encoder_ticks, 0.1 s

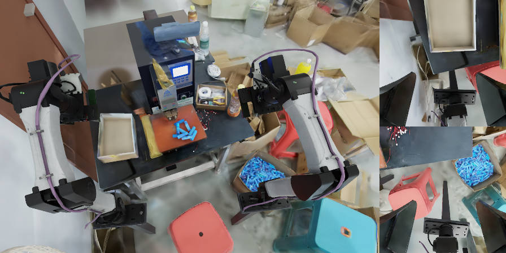R joints 8 77 94 -77 1 1, 267 -262 279, 49 7 -87, 13 -99 0, 87. L joints 12 85 110 -86 4 10, 276 353 317, 50 3 -87, 2 -100 -2, 87. Camera -150 12 887, 53 -4 -85, -10 -100 -2
2143,2929,3117,1172,2054,2061,87,2185,3013,3304,1068,2097,2162,87

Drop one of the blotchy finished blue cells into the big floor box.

2252,2878,3034,1276,2109,2133,79,2185,3013,3304,1068,2097,2162,87
